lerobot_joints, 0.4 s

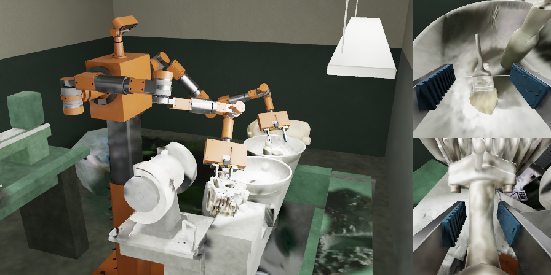R joints 1 91 -20 -48 68 102 109, 604 -331 185, 14 -68 -72, -90 -40 20, 41. L joints -128 -72 87 -67 -57 87 67, 665 421 101, 38 -63 -67, -88 -48 -5, 73. Camera 1031 -1678 880, -32 88 -34, 94 34 0
{"right_j1.pos": 0.6, "right_j2.pos": 90.8, "right_j3.pos": -19.7, "right_j4.pos": -47.8, "right_j5.pos": 68.4, "right_j6.pos": 101.9, "right_j7.pos": 109.0, "right_grip.pos": 47, "left_j1.pos": -128.3, "left_j2.pos": -71.8, "left_j3.pos": 86.7, "left_j4.pos": -67.3, "left_j5.pos": -56.6, "left_j6.pos": 87.0, "left_j7.pos": 67.3, "left_grip.pos": 83}

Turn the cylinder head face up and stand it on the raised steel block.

{"right_j1.pos": -3.1, "right_j2.pos": 90.9, "right_j3.pos": -20.3, "right_j4.pos": -43.0, "right_j5.pos": 67.4, "right_j6.pos": 101.2, "right_j7.pos": 111.5, "right_grip.pos": 0, "left_j1.pos": -128.2, "left_j2.pos": -71.8, "left_j3.pos": 86.6, "left_j4.pos": -67.8, "left_j5.pos": -56.6, "left_j6.pos": 86.9, "left_j7.pos": 67.6, "left_grip.pos": 82}
